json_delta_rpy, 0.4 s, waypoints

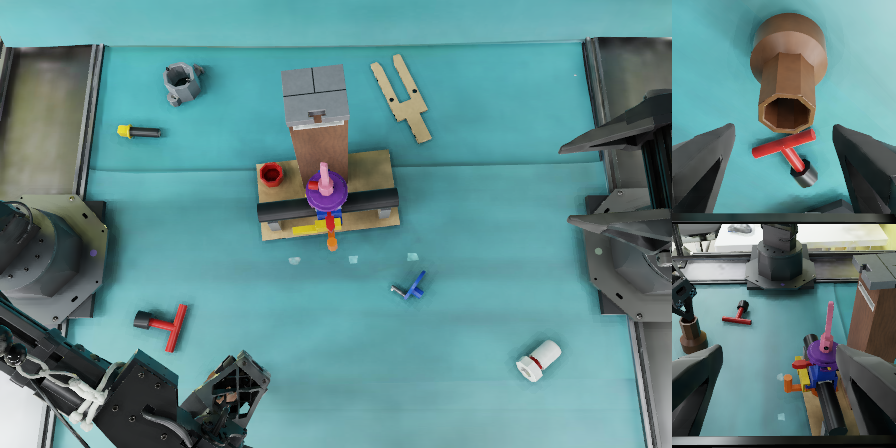R -1 -213 346, 1 99 -17, 100 -1 -1, 61. L -200 163 107, 17 16 -97, -74 67 -2, 53. Camera -158 -3 784, 26 2 -96, 0 -100 -2

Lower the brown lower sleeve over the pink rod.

{"right": {"position": {"x": -0.1, "y": -0.1, "z": -0.2}, "rotation": {"roll": 0.0, "pitch": -0.1, "yaw": 0.1}, "grip": 0.90}, "left": {"position": {"x": 1.4, "y": 3.7, "z": -3.5}, "rotation": {"roll": 1.0, "pitch": -0.1, "yaw": 0.0}, "grip": 0.80}}
